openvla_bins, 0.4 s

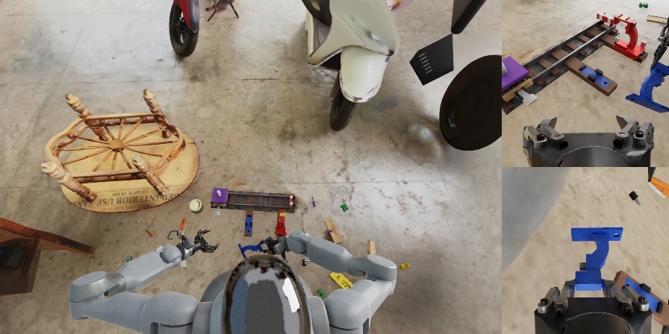R 53 438 1404, -55 33 77, -44 -90 7, 38. L -193 376 1376, 55 -7 83, 64 67 -37, 89. Camera 1541, -1 -47 -88

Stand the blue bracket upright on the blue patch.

121 114 122 170 124 86 0 128 128 128 128 128 128 235
